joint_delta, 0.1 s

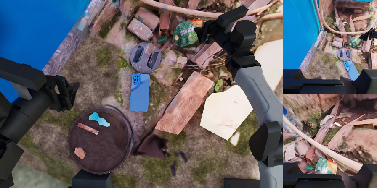R joints 8 168 131 11 -22 3, 683 -145 47, 78 48 -41, 43 -88 -21, 53. L joints 0 97 88 -36 13 13, 442 279 322, 69 -23 -69, -31 -95 1, 52. Camera 420 37 760, -1 9 -100, 0 -100 -9

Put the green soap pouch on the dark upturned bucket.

R504540544485519494501 L500500500500500500501
